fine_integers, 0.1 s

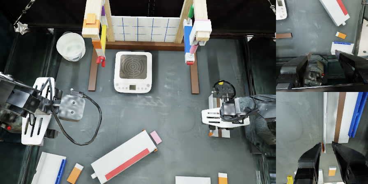R -8 -253 49, -1 -1 -100, -1 -100 1, 24. L -58 239 279, -1 -16 -99, -100 1 1, 59. Camera -183 23 836, 36 2 -93, 5 -100 0
-839,-25326,4888,31352,-93,-108,2399,-5827,23928,27888,21284,-21437,1619,5909

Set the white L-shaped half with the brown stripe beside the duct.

-854,-25321,4079,31385,-139,-158,2305,-5832,23928,27885,21284,-21429,1594,6028
